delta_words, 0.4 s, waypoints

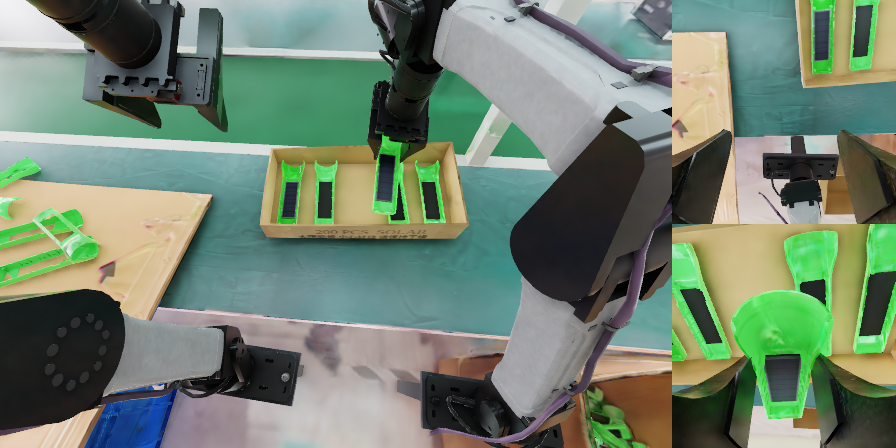R 90 390 358, -4 95 30, 99 8 -12, 42. L -194 237 283, 5 90 44, 99 0 -11, 87. Camera 549, -2 88 47, 100 2 0

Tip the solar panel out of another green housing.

R right 60 up 14 near 12 tipaway 4 cw 4 tipright 2 close 42 L right 0
